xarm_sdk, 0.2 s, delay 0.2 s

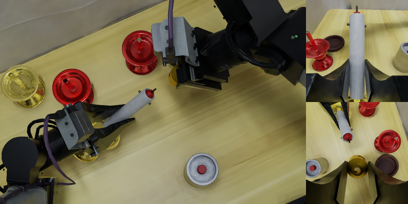R 309 -105 214, 21 73 -65, 96 -27 0, 35. L 301 2 124, 9 -99 6, -100 -9 1, 24. Camera 117 23 958, 22 -9 -97, -38 -92 0
right.set_servo_cartesian([309.3, -104.9, 213.8, 179.7, -49.3, 74.4])
right.set_gripper_position(340)
left.set_servo_cartesian([300.8, 2.2, 123.6, 5.9, -86.7, 89.0])
left.set_gripper_position(233)

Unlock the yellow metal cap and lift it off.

right.set_servo_cartesian([304.6, -146.0, 215.7, 179.9, -46.2, 65.0])
right.set_gripper_position(239)
left.set_gripper_position(131)
